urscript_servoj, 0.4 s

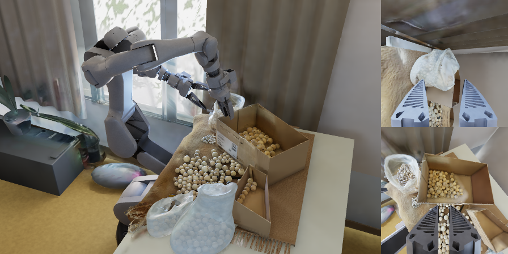R joints 38 -22 -110 -91 131 -65 -19, 526 30 253, 27 19 -94, 81 -57 12, 31. L joints 154 -17 -14 -164 -97 20 25, 359 268 174, 93 1 -37, 37 -2 93, 119. Camera 880 -1466 1232, -28 78 -56, 94 34 0
servoj([0.6705, -0.3832, -1.9266, -1.5946, 2.2863, -1.1329, -0.3229]) # right
rq_move(189) # right
servoj([2.6846, -0.2934, -0.2442, -2.8543, -1.6926, 0.3456, 0.4338]) # left
rq_move(2) # left

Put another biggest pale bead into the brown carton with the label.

servoj([0.6696, -0.4204, -2.0028, -1.7024, 2.2847, -1.0492, -0.3455]) # right
